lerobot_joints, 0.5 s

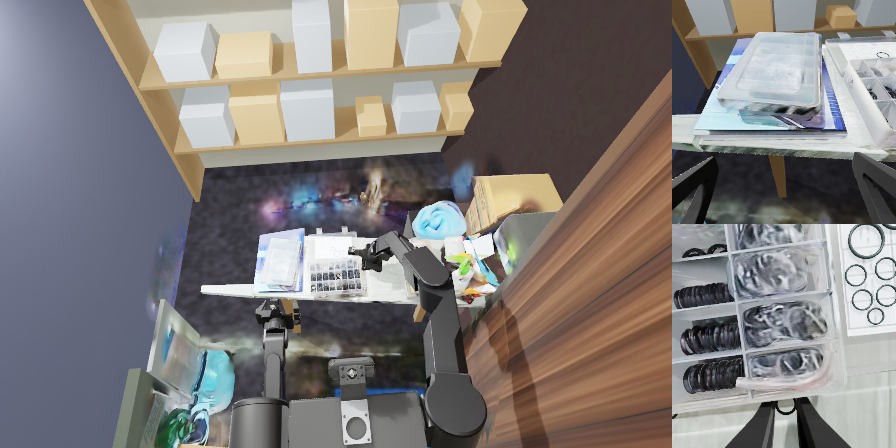R joints -70 10 99 -25 -52 57 21, 580 -99 13, 6 39 -92, 99 -16 -1, 15. L joints -5 -5 0 104 4 0 -32, 440 216 60, 92 -2 -39, -3 -100 -1, 99. Camera -86 23 1335, 55 -2 -83, -8 -100 -3
{"right_j1.pos": -69.6, "right_j2.pos": 10.1, "right_j3.pos": 98.5, "right_j4.pos": -24.7, "right_j5.pos": -51.6, "right_j6.pos": 56.9, "right_j7.pos": 20.9, "right_grip.pos": 15, "left_j1.pos": -5.1, "left_j2.pos": -4.5, "left_j3.pos": 0.1, "left_j4.pos": 104.0, "left_j5.pos": 3.8, "left_j6.pos": -0.2, "left_j7.pos": -31.8, "left_grip.pos": 99}

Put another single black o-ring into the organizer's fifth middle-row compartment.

{"right_j1.pos": -71.0, "right_j2.pos": 13.3, "right_j3.pos": 97.9, "right_j4.pos": -28.3, "right_j5.pos": -53.2, "right_j6.pos": 57.2, "right_j7.pos": 23.8, "right_grip.pos": 10, "left_j1.pos": -5.1, "left_j2.pos": -4.5, "left_j3.pos": 0.1, "left_j4.pos": 104.0, "left_j5.pos": 3.8, "left_j6.pos": -0.2, "left_j7.pos": -31.8, "left_grip.pos": 99}
